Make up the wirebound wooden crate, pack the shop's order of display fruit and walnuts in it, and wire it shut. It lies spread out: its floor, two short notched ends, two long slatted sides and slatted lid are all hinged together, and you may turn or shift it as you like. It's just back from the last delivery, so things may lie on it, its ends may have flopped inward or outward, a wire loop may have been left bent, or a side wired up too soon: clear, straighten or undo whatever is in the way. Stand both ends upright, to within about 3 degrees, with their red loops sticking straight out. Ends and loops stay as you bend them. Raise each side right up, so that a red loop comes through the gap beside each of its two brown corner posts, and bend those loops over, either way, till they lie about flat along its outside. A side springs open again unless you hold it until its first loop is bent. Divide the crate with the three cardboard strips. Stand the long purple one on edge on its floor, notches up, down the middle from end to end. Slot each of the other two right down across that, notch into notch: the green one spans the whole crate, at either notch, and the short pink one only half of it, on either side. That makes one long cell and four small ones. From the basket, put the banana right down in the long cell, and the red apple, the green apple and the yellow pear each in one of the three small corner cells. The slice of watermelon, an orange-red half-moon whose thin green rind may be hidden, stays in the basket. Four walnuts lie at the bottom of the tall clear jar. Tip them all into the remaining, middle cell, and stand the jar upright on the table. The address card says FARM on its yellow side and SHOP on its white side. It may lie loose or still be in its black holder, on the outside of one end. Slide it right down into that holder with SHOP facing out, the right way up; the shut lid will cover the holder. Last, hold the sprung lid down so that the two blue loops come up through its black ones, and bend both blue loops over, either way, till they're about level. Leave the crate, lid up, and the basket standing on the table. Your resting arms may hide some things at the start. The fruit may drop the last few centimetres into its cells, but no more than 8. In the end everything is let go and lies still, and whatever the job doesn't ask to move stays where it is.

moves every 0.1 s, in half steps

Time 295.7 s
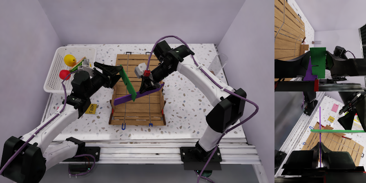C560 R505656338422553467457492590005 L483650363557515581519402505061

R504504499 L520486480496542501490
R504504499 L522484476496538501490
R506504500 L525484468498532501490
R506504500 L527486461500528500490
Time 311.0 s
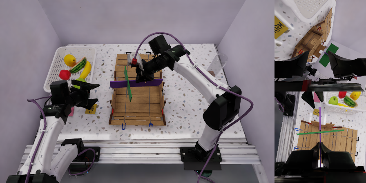C560 R501660356422562496490494599005 L451674347530563572519422560076

R510610531488534476496 L410504495473452530500
R510610518489524478496 L408506496472452532500
R510602512492520481496 L410508495470452533500
R510584512493516482496 L407510495471452534500
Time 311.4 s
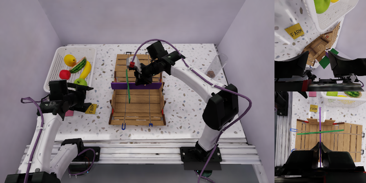C560 R500669357423564499496497600005 L442678344511578562518437576076

R512574511494516484496 L403510493471452534500
R513562510494514484496 L403506493473454536500
R515558508493514482496 L401502494473454539500
R517554504492514481496 L401500494474458540500
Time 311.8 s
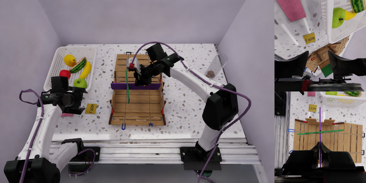C560 R500671358423563500497496600005 L432685341492589544514457589076

R518554503492514481496 L400502493474458543500
R518554503492514481496 L399502491472460544500
R518554503492514481496 L397500490473462546500
R518554503492512481496 L396500491473464549500
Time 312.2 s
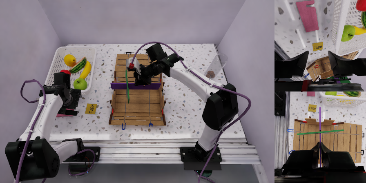C560 R500671358423563501497495600005 L422691338473593524509478597076

R520554502492512481496 L394500490473466552500
R520554502490512482496 L399500491474470550500
R520554502490512482496 L401498494476472549500
R520554502490512482496 L419486500488478542500
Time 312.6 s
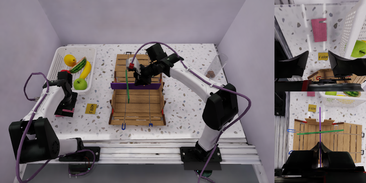C560 R500671358423563501497495600005 L413697335458591503503498600076

R520554502492512481496 L429486505494482536500
R520554502492512481496 L438486507499484533500
R518550503490512482496 L447486511502486530500
R517544501491510484496 L453492513503488526500
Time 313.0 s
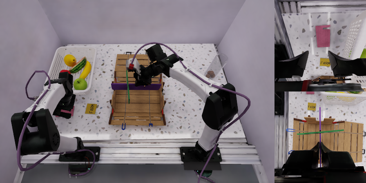C560 R500672359424565501498496600005 L409700333452588495500505600076

R516542500493510485496 L460494518509488524500
R516540500493510485496 L463496518511490522500
R516538500493510485496 L465498514510490521500
R516538500493510485496 L468498514508490519500
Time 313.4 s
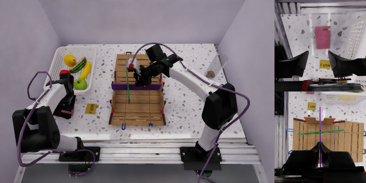C560 R500673359424565501498497600005 L408702333450587495500506600076

R516538500494510487496 L468496514511490519500
R514536501494510487496 L468496514511490519500
R516538500494510487496 L469494513510490518500
R514534501494510487496 L469490516510490518500
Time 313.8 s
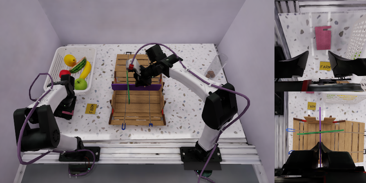C560 R500673358424565501499497600004 L408704333450586495500506600076

R514534501494508487496 L469486516510490518500
R514534501494508487496 L469484513510490518500
R514534501494508487496 L469482513510490518500
R514534501494508487496 L469482513510490518500
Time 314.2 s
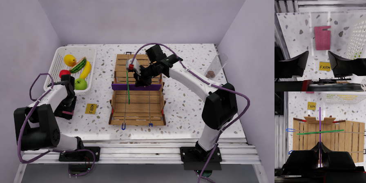C560 R500673358424565501499497600004 L408705334450586495500505600076

R514534501494508487496 L469480513510490518500
R513532500495508488496 L469480510508490519500
R512526498494506490496 L469480510508490519500
R509516495496504493496 L469480510507490518500
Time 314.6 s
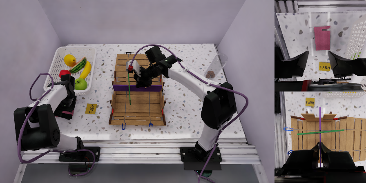C560 R502677359427568502501498600004 L408705334450586495499505600076

R505508496 L469482510507490518500
R503504495 L469482510507490518500
R503502495 L469480510507490518500
R503502495 L469480510510490518500
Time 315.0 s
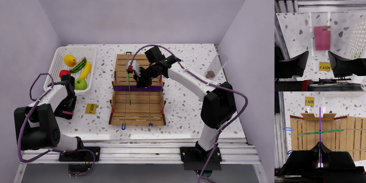C560 R502677359428569503502498600004 L408705334450586495499505600076

R503502495 L469480510510490518500
R503502495 L469480510510490518500
R503502495 L471478512510490518500
R503502495 L471478512510490518500
R502502496 L472478510509492516500
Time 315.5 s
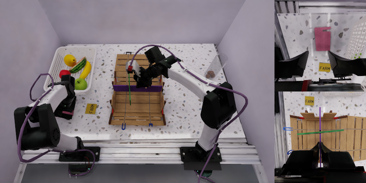C560 R502677359428569503502499600004 L407705334449586495498505600076

R502502496 L473478512507492515500
L475478511507494515500
L476480512507494515500
L476480512507494515500
L476480512507494515500
L476480512509494514500
L478480511509494514500
L478480511509494514500
L478480511507494512500
L478480511507494512500
L478480511507494512500
R500498500 L478480511506494513500
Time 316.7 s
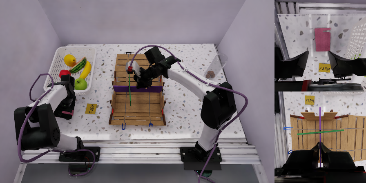C560 R502678358428570502502499600004 L406705334448585495497505600076

R500502497 L478480511506494513500
R499504496498500501496 L481480511507494512500
R498512494 L483482511506496510500
R496514495 L483482511506496510500
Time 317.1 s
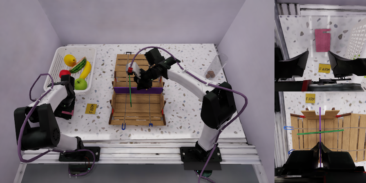C560 R503680357429571501502502600005 L406705334447585494497505600076

R494522500 L483484511506496510500
R493524504505500506496 L485486513508496509500
R491526511506502508496 L484490516508496509500
R489530515508502509496 L484494519508496509500
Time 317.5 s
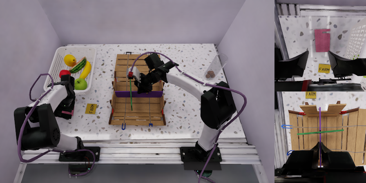C560 R503687355430571499503504600005 L406705334447584495497504600076

R489530515509500508496 L483500520508496509500
R492530515508500506496 L484504519506496508500
R493524514507500505496 L484506516504496507500
R493522514505500503496 L485506513504496507500
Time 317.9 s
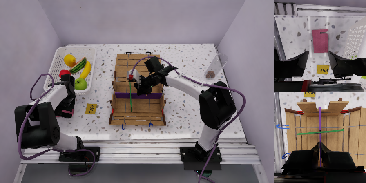C560 R503691355429570501503502600005 L405706336446584496497502600076

R494522515 L486504512504496507500
R494524515 L486502509504496507500
R493526514 L488502507504496507500
R493526514 L487502506501496507500
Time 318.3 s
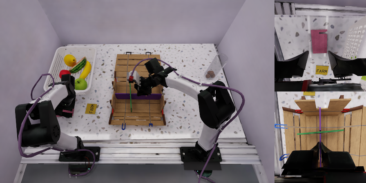C560 R503694355429570501503502600005 L405707337446584497497501600076

R493526514 L487504506501496507500
R495520512 L488502505501496507500
R495518512 L487498506504496507500
R495514512 L488496505504496507500
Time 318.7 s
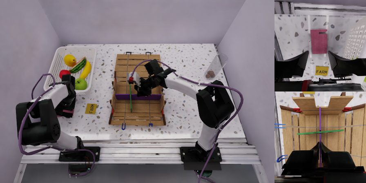C560 R503695355428570501503501600005 L405708337446584497497502600076

R495512512 L487494503504496507500
R495510512 L488494502502496506500
R495510512 L487494503502496506500
R496510511 L488494502501496507500
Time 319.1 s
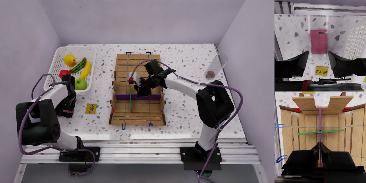C560 R503696356428570501503501600004 L405708337446584497496502600076

R496510511 L488494502501496507500
R496508511 L490494503502496506500
R496508511 L490494503502496506500
R496508511 L490494503502496506500
R496508511 L490494503501496507500
R496508511 L490494503501496507500
R496508511 L490494503501496507500
R498504510 L490494503502498506500
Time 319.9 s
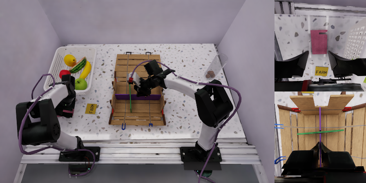C560 R502697356428570501503501600005 L405708337446584496495501600076

R498500507 L490494503502498506500
R498498507 L490494503502498506500
R498498507 L490494503501498507500
R500500506 L490494503501498507500
R500498506 L490494503502498506500
R500498506 L491494502502498506500
R498500504 L491494502502498506500
R498500504 L491494502502498506500
L491494502502498506500
R501500504 L491494502502498506500
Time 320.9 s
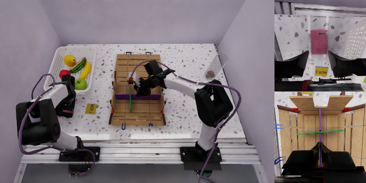C560 R502697356428569501503501600005 L404708337446584496495501600076

R501500504 L491494502
R501500504 L494496502
L496496501
L497496503
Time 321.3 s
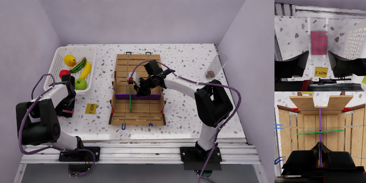C560 R502697357428569501503501600005 L404708338444583496495501600076

L498496501
L498496501
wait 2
R498502504
R498502504
R498502504
R498502504
R498502504500500500526 L498498501
R498502504500500500526
R497500503500500500523 L498502501
R498490501 L500506503
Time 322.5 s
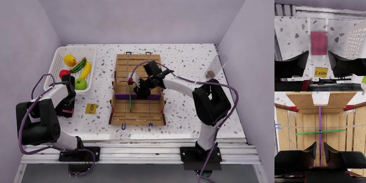C560 R502699357429570501503502600029 L404708338444583496494501600076

R497474503 L500512503
R498464504 L500518500
R498452504 L502522499
R500444500 L502522499
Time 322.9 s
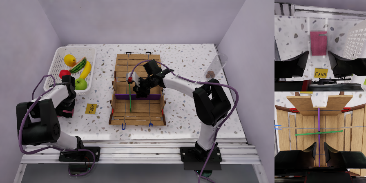C560 R501697358428569501503501600029 L403709338444583497494499600076

R503444495 L500520500
R506448492 L500518500
R505446490 L502518499
R506444492 L500516497
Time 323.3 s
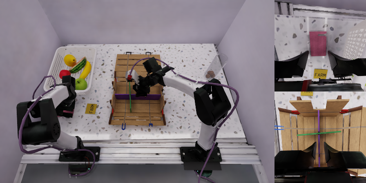C560 R501695358429570501503502600029 L403710338444583498494498600076

R505442493 L502516496
R505446493 L502514496
R505446493 L502514496
R506444492 L502514496
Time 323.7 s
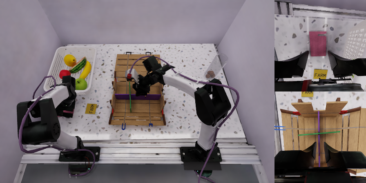C560 R501693358429570500503503600029 L403710338444583498494498600076

R506446492 L502514496
R505448493504500505500 L502512496
R505450493505500503500 L500512494
R505452493505500503500 L500512494
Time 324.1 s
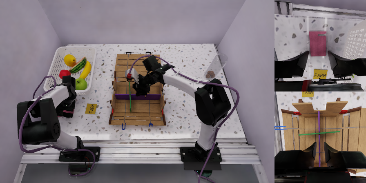C560 R501693358429571500503503600029 L403710338444583498494498600076

R505452493507500505500 L500512494
R503450495507500505500 L500512494
R503450495507500505500 L502512496
R503452495507500505500 L502512496
R503452495507500505500 L502508496
R503452495507500505500 L502504499
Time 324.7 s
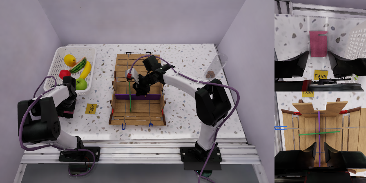C560 R501692358429571500503503600029 L403711338444583497494500600076

R503452495507500505500
R503452495507500505500
R503456495505500503500
R502470496
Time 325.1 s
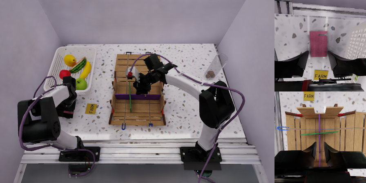C560 R501687357428569502503500600029 L403711338444583497494500600076

R502490496
R502504499
R503508497
R502508499
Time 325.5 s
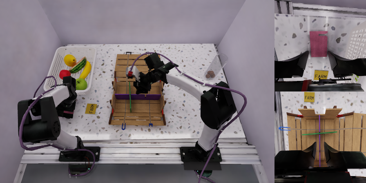C560 R501686357428569502503500600029 L403711338444583497494500600076

R502508499
R500506500
R502506499
R502506499
R500506500
R500506500
R500506500
R503506497494502500510
R506504498492506499510
R512500495483514499508
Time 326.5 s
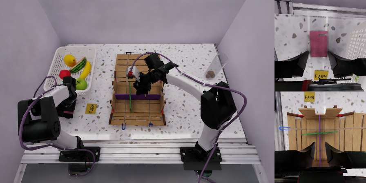C560 R502686357428569502503500600038 L403711338444583497494500600076

R518496493475522498500
R525490492466532497500 L500500500500500500473
R530484493461540497500 L500500500500500500473
R533480490456544498500 L500500500500500500480
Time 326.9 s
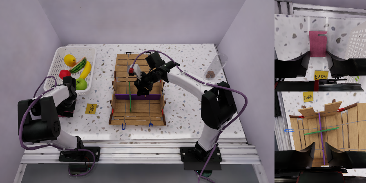C560 R504685356429571501515513598039 L403711338443582496494500600061

R537478488453546497500 L500500500499500498489
R535478486453548497500 L502492496499500498489
R535478486453548497500 L502482493499500498489
R534478484453548497500 L511458488
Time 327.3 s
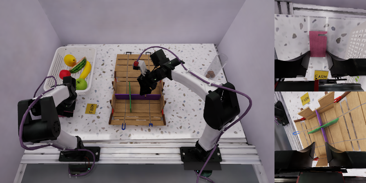C560 R509682354431572502535531589039 L403711338443582496494501600061

R534478484453548497500 L518434485
R531480487455544499500 L531408487
R530482486457542499500 L540392495504502499490
R524484488463536500500 L542402494503504500490
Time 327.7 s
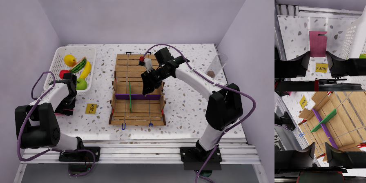C560 R513680353432574502551545573039 L407701337444583497495500600061

R524482485463536500500 L548410486496510501490
R525480487462538501500 L553416479491514502490
R519482489467532501500 L541430481491514502490
R522482489464536501500 L538432483490522503490
